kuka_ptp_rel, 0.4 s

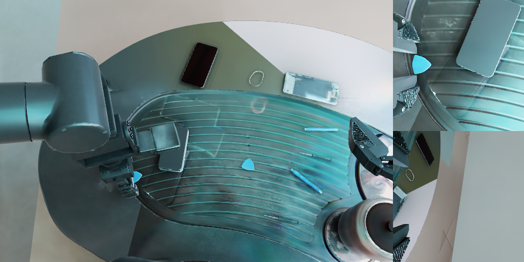R joints 28 -16 -54 -160 -42 58 26, 377 -335 229, 94 25 -25, 27 -96 5, 82. L joints -108 35 -114 -118 96 70 4, 341 136 17, 1 0 -100, -98 -18 -1, 35. Camera 156 -5 706, 38 -3 -92, -8 -100 0

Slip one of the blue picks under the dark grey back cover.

L: PTP_REL {A1 -1.08, A2 -0.89, A3 -2.68, A4 0.16, A5 0.14, A6 -2.37, A7 0.03}
L: GRIP(35.5)
